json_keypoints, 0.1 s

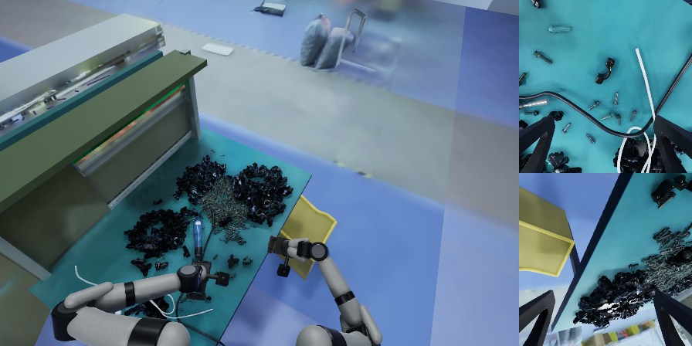R 501 -99 125, 42 31 -85, -4 94 33, 89. L 306 189 129, 0 1 -100, -100 -2 0, 89. Camera -50 -31 1209, 66 4 -75, 9 -100 3
{"right": {"points": [450.6, -136.1, 226.9, 502.8, -150.2, 106.8, 498.5, -47.3, 142.3]}, "left": {"points": [306.1, 188.0, 249.0, 251.9, 188.0, 128.8, 361.0, 190.7, 129.2]}}

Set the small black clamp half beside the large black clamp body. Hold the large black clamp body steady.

{"right": {"points": [446.1, -93.0, 219.4, 505.4, -109.4, 102.9, 488.0, -5.4, 130.3]}}
